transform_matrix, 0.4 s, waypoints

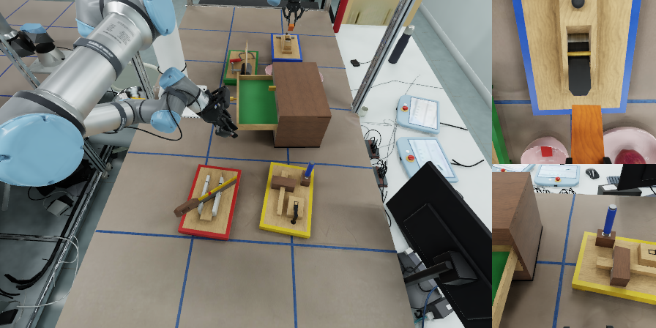R 344 -472 276, 62 4 -79, 7 -100 0, 37. L 619 467 232, 0 -43 -90, 100 -1 1, 32. Camera 415 -1131 1006, -2 57 -82, 100 5 1
right matrix: 0.785 0.067 0.615 0.344 0.053 -0.998 0.042 -0.472 0.617 0.000 -0.787 0.276; gripper: 0.037
left matrix: 0.016 1.000 0.002 0.619 0.903 -0.013 -0.430 0.467 -0.430 0.009 -0.903 0.232; gripper: 0.032

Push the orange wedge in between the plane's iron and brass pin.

right matrix: 0.786 0.068 0.615 0.344 0.053 -0.998 0.042 -0.471 0.616 0.000 -0.787 0.276; gripper: 0.036
left matrix: -0.012 1.000 0.006 0.616 0.895 0.013 -0.446 0.482 -0.446 0.000 -0.895 0.233; gripper: 0.000
